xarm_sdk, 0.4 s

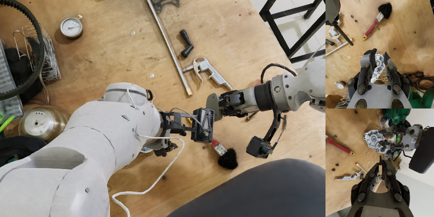R 342 -162 191, 29 80 -52, 18 49 85, 8. L 326 -64 143, -17 -34 -92, -86 51 -3, 19. Camera 194 28 1017, 23 -11 -97, -44 -90 0
right.set_servo_cartesian([341.7, -162.1, 191.1, 121.5, -0.2, 160.3])
right.set_gripper_position(59)
left.set_servo_cartesian([326.3, -63.8, 143.5, -177.9, -22.3, -121.3])
left.set_gripper_position(132)

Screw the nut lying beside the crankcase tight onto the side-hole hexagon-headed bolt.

right.set_servo_cartesian([334.3, -187.0, 202.9, 109.9, -0.4, 161.4])
right.set_gripper_position(0)
left.set_servo_cartesian([303.0, -42.5, 116.3, -177.5, -12.7, -128.5])
left.set_gripper_position(135)
